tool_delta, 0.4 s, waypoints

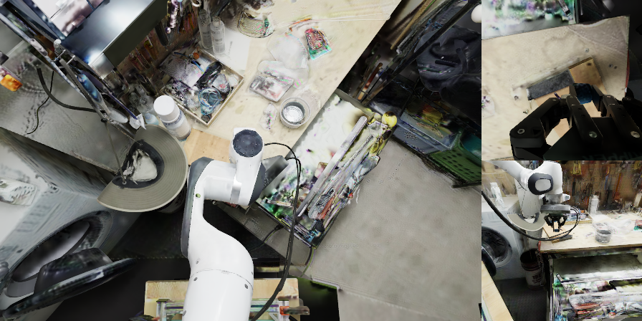R 6 931 190, -3 100 4, -72 0 -70, 28. Camera 1013, 0 97 23, 100 0 0

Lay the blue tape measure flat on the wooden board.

R463505534500505504472
